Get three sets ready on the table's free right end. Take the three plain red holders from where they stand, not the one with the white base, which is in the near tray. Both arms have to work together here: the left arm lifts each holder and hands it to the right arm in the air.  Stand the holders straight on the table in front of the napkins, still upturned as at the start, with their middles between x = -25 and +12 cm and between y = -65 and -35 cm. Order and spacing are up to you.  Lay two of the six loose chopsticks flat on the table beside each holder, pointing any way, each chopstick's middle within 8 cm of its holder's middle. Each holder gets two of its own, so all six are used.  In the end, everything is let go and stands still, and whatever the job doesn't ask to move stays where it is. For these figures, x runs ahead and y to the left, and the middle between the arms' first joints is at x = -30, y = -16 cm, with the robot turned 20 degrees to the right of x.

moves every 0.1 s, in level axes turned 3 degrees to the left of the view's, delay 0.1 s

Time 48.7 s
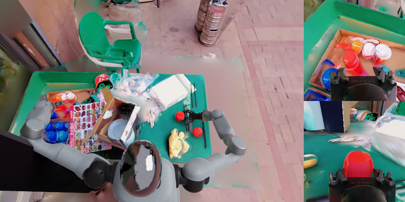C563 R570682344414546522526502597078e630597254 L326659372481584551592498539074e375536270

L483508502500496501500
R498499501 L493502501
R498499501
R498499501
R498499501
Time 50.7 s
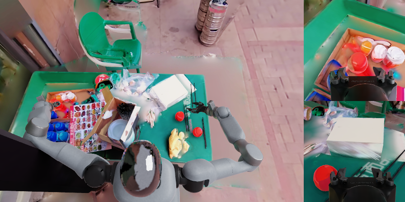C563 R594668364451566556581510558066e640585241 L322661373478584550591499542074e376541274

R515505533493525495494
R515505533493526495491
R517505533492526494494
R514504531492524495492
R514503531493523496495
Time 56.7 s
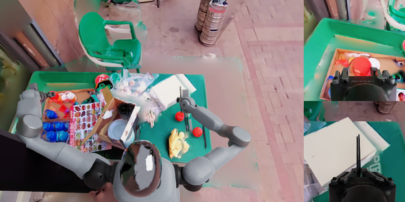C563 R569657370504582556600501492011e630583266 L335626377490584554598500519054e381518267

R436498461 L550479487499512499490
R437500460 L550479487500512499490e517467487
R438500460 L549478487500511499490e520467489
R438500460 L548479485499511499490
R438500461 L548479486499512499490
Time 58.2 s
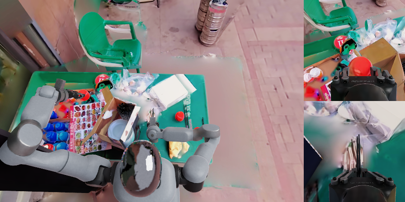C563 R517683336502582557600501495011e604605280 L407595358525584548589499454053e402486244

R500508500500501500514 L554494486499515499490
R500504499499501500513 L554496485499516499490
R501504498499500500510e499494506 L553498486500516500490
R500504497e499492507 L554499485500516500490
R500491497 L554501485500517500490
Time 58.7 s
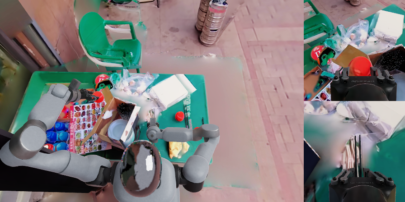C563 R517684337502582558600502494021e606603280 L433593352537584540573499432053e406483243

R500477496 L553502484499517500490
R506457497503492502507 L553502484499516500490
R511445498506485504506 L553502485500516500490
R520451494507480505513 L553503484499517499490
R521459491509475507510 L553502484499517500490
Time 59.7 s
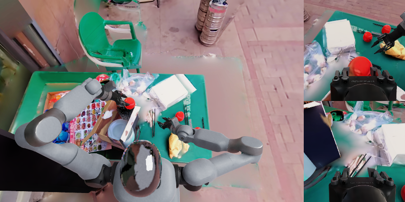C563 R531650327448565555578511562052e642571244 L485593337553584512524499403053e417481256

R533474494509477505510 L551505486500517500490
R532472496509477506515 L550508487500516500490
R531470497509477506510 L550512487500516500490
R527460499510478505514 L549516487500517500490e519511534
R522451500509478505510 L548517487499517500490e517515536
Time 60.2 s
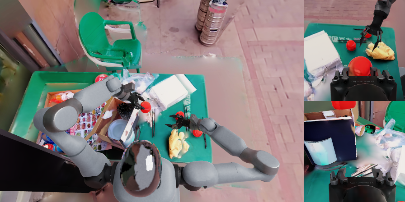C563 R543635320420551531540507591072e646563226 L511598331554584496494499400053e428483270

R508446505507485503508 L542517489499514500490
R498447509505493501500 L537516492500512499490
R490457505503496501500 L526513494500509499490e508515523
R490469504 L519509495500507500490e500515520
R494485501 L511503498500503500490
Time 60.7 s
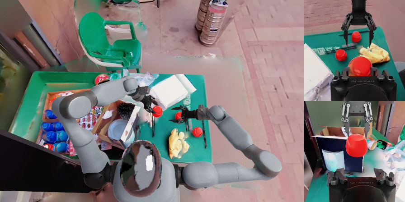C563 R543613322414547522526503597079e646562226 L526606327552584486475499403053e435489282

R497493500e500504499 L505501498
R499498500e500505499
L501501498
L501501498
L501501498
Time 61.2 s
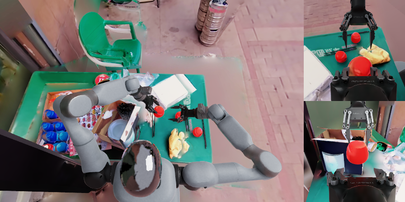C563 R543612322414546522526502597079e646563227 L527606327552584486474499403053e435491284

L501501498
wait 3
R490502502
R481504504
R474505504
R472505504
R474503504
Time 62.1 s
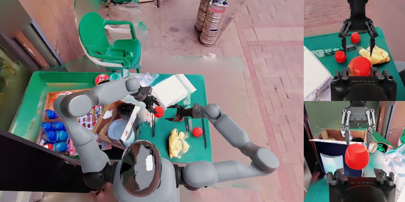C563 R534613324414546522526501597079e645564233 L528606326552584485474499403053e435491284

R477502504
R481501504
R483501503
R491500502500500500460
R497500500500500500460
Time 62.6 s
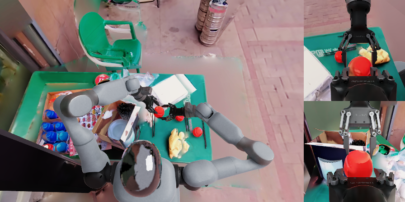C563 R525613326414546521525501597069e644566239 L528606326552584485474499403053e435491284

R500500501500501500460
R500500500500501500460
R500500500500500500460
R500500500500500500460
hold
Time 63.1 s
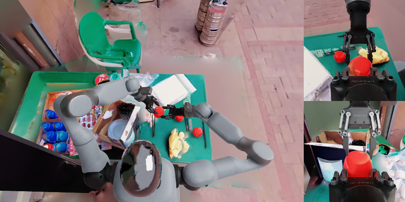C563 R525614326414547522526501597054e644566240 L528606326552584485474499403053e434491284

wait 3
L500499500500500500522
L500500499500500500522
R504513499 L497493500500500500519e488504501
R508526499 L494487500499501500505e484503499
R511544501499509500490 L491480501
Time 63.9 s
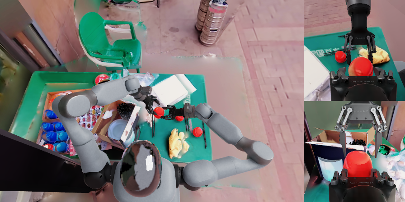C563 R526618326414546522525501597054e644567239 L527603326552584485474499404074e432491283

R512553504499517500490 L489476503
R507553501498523500490 L479475506
R503546503498526500490 L470479508
R498541501498526501490 L466486510
R498540502499527501490e494529503 L466492510
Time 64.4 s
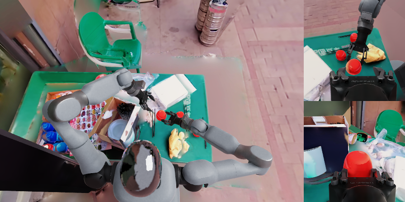C563 R531642332432546557564500576054e643574235 L516592329552584484473499404074e424490279

R496541500499527501490e490539510 L469496508
R496540501499527502490 L474497506
R495544502499525502490 L481498504
R496550503499524502490 L485499503
R497551502498518501490 L491499501
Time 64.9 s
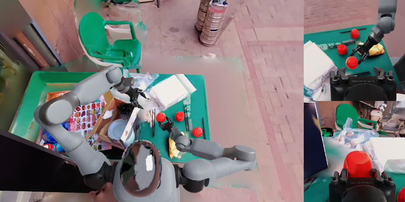C563 R532662336468545583593501535054e636593242 L505591332552584484473499404074e418491276

R497549500498511500490e474543501 L496500500
R501537501500505500490e484529494 L498500499
R502528500 L498501499
R503519501 L498501499
R501516500 L498501499
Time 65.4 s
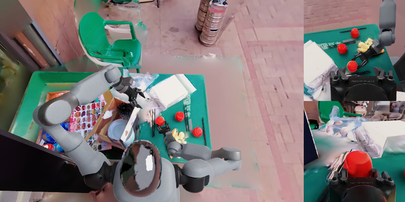C563 R531679336476546585596502526054e628608244 L504591333552584484474499404074e417491276

R500510499500500499527 L498501499
R500505499499500499527 L498501499
R500501500500500500524
R500500501500500500508
hold
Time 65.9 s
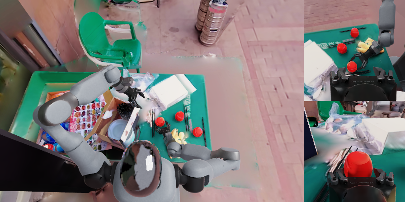C563 R531682336476546585596502526080e627608244 L504591332552584484473498404074e417491276

hold
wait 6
R502487495
R503474489
R505456481
R506447475
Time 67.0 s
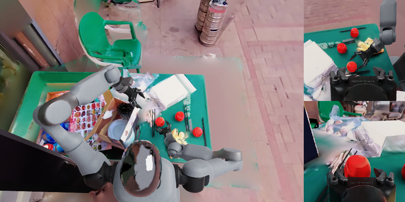C563 R532673332476547585596501526080e630604240 L503591332552584484473498404074e417491276

R506447469e520477473
R507453465e518477470
R506468468
R505479476
R502491486
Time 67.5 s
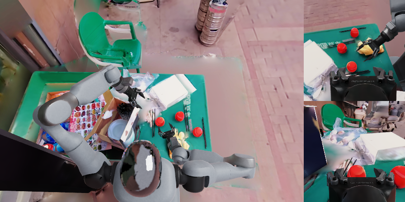C563 R536653318476546585596501527080e638595231 L503591332552584484473498404074e417491276

R501498494
R500500498
R500501498
hold
hold
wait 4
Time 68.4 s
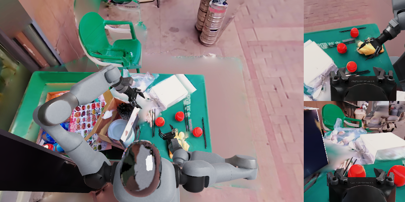C563 R536652317476546585596501527080e639593230 L503591332552584484473498404074e417491276

hold
hold
hold
hold
hold
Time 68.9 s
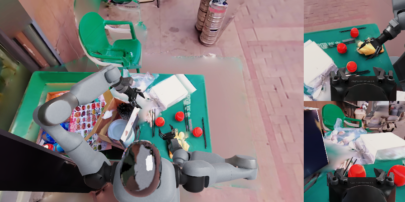C563 R536652316476546585596501527080e639593230 L503591332552584484473498404074e417491276

hold
hold
hold
hold
hold
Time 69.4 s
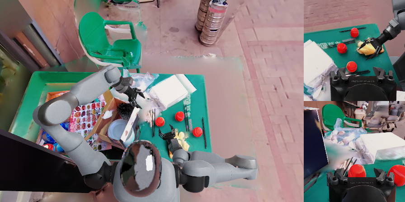C563 R536652316476546585596501527080e639593230 L503591332552584484473498404074e417491276

done
